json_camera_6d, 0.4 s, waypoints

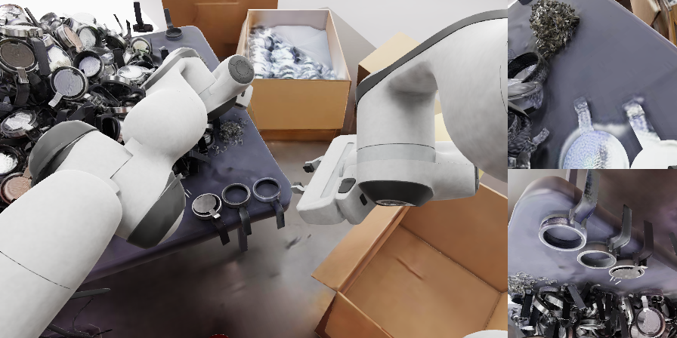R 98 16 640, -71 6 70, -48 69 -55, 44. L -134 -228 1018, -37 1 93, 88 31 35, 77. Camera 696, -1 -62 -78
{"right": {"position": [0.098, 0.016, 0.640], "rotation": [0.509, 0.726, 0.462, -0.481, 0.685, -0.547], "gripper": 0.044}, "left": {"position": [-0.134, -0.228, 1.018], "rotation": [0.284, -0.950, 0.126, 0.883, 0.311, 0.353], "gripper": 0.077}}

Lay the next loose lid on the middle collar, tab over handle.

{"right": {"position": [0.098, 0.017, 0.640], "rotation": [0.509, 0.728, 0.460, -0.482, 0.684, -0.548], "gripper": 0.045}, "left": {"position": [-0.132, -0.222, 1.023], "rotation": [0.285, -0.950, 0.126, 0.884, 0.312, 0.350], "gripper": 0.077}}
